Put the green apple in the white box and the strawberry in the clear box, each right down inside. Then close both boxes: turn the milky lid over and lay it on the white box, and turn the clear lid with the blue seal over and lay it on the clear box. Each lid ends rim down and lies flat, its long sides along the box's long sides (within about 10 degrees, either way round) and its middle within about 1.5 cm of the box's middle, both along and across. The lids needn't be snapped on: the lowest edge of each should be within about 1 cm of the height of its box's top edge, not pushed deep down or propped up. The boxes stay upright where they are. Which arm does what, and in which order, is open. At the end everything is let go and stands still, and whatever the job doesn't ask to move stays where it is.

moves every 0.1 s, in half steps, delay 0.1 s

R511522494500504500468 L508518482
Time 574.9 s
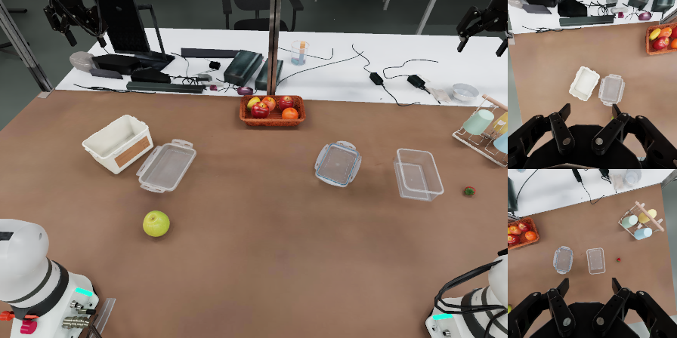C550 R649593423502600502596499474089e640542304 L380597444501600502599499488088e370543324

R523542488500508500468 L516538461499504502500
R535564480500514500469 L524554443
R544574473500516500485 L529562426499506502500
R547574466502518501500 L530560413
R534548467502514501500 L522540427
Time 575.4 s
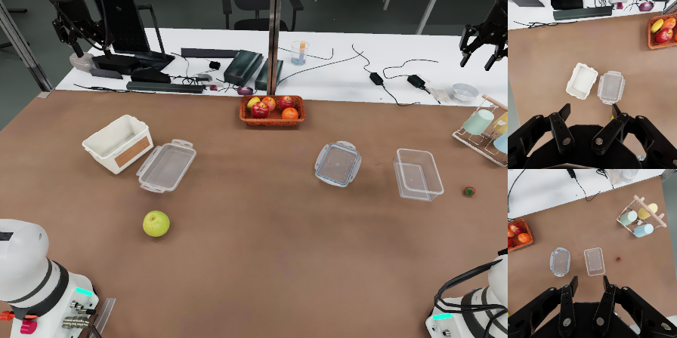C550 R654604423501600500595499468056e640542304 L384607438501600499599499485088e370542320

R531544463502514501500 L520540426502502501500
R532546461502514501500 L523542425502502501500
R536556461504516500500 L528552418
R532546466504512500500 L524542432503502499500
R533550464503512499500 L526544428
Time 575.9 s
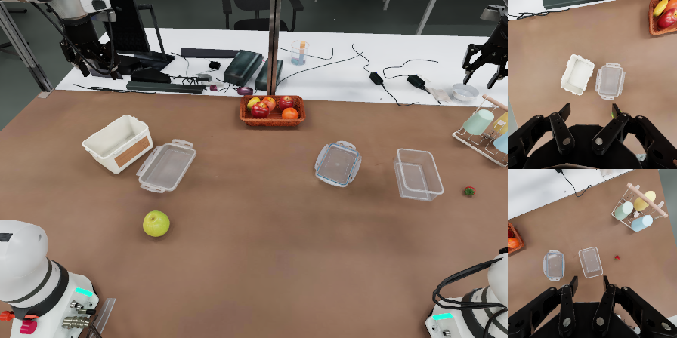C550 R661615419501600500592499460056e641541300 L388616427499600498598501482088e370540310

R535550463502514501500 L529544426503502499500
R540556463502516501500 L533550418
R533544468503514499500 L527538431
R536546467503514499500 L529540427503500499500
R536548467504514500500 L529542426
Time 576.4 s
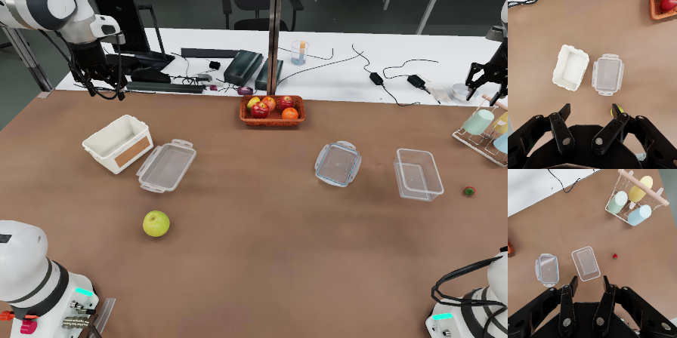C550 R667626415501600500589499453056e642541299 L392625417498600497598501479088e371539302

R540556463503516499500 L532548420503502499500
R534544467503512499500 L526538433
R534546467503514499500 L527538431
R536548467503514499500 L528540429503500497500
R541554465503516499500 L531548422503500497500
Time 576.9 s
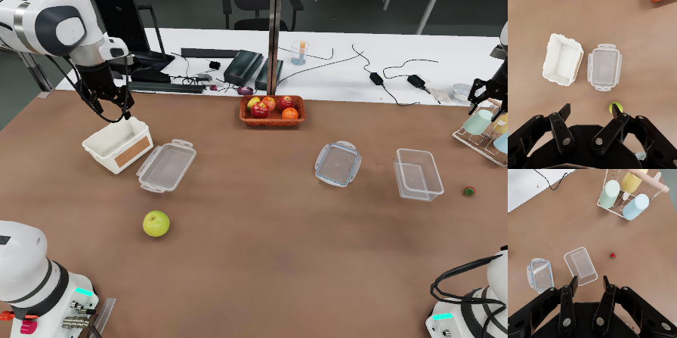C550 R674637411501600500585499447056e643541298 L397634406497600495597502476088e371539295

R534542471503512499500 L526536433
R534546471503512499500 L525538430503500499500
R535552474503514499500 L526540428503502499500
R540560471503516499500 L530548424
R534550477500514500500 L525538437
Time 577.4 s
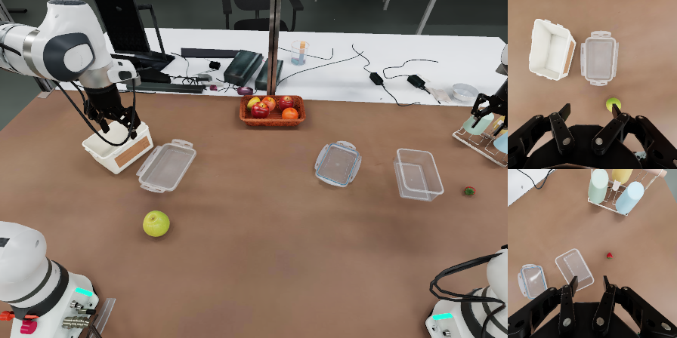C550 R680647406501600501580500440056e644541298 L402644395496600494596502473088e370540289

R535556478500514500500 L525540437505500498500
R536560481500514500500 L524542434505500498500
R541568480500516500500 L529550427504502500500
R533556484500514500500 L522538438
R532560485500514500500 L522540438504500500500
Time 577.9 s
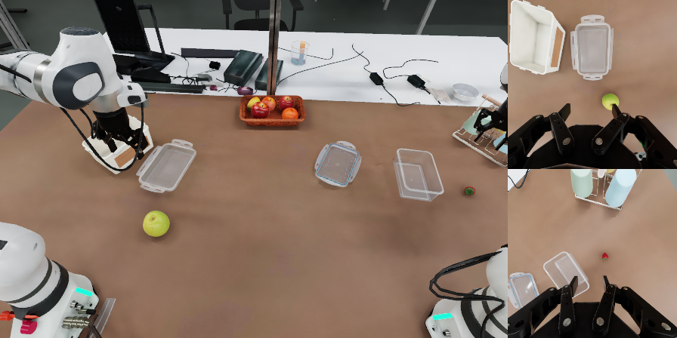C550 R687659402501600500575499434056e646542301 L407654384495600493595503470088e370541285

R532562485502516501500 L524544438503500497500
R535570484502518501500 L526552433503502497500
R528558486502514501500 L522540444
R528562486501516503500 L520544443504502500500
R525564487501516503500 L520548443
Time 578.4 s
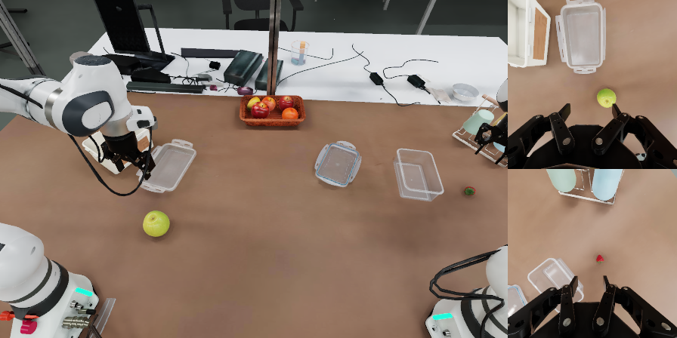C550 R693670399502600499570498429056e648544306 L411664374494600492594503467088e370541283

R527572488503520503500 L524558438503502499500
R522558490503516503500 L519546450
R521564492503516503500 L518552453503502499500
R518562493501516503500 L517554459
R516560494501516503500 L521558461501502498500
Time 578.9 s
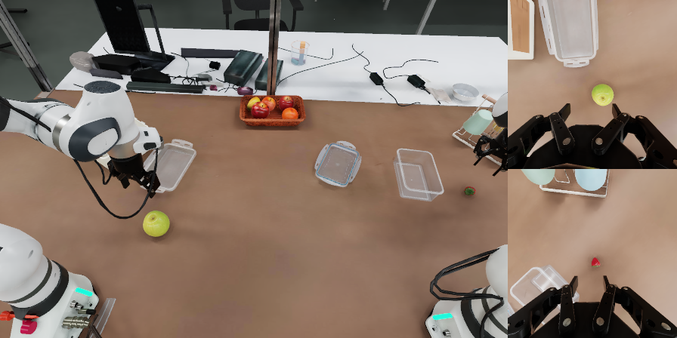C550 R697682397501600499564499423056e651546312 L413674365493600493593504464088e370541283

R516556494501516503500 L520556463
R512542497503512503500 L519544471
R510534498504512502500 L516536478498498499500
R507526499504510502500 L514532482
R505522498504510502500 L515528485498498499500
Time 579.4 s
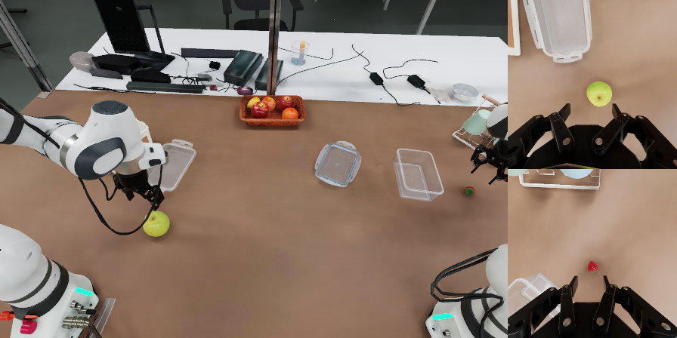C550 R699691395501600499559499419056e653549317 L415682361492599492593504463088e371540287

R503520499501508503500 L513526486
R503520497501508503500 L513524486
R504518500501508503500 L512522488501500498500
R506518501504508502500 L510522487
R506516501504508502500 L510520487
